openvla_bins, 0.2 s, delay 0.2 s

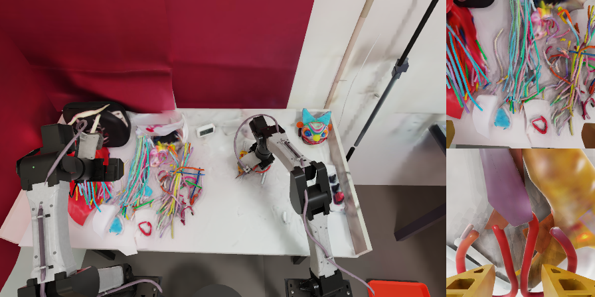R 146 54 1102, -5 41 91, -57 -76 32, 34. L -357 61 782, 4 9 100, 100 -2 -4, 94. Camera 981, -2 -56 -83

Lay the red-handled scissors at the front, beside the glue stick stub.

128 128 128 128 128 128 94 128 128 128 128 128 128 255
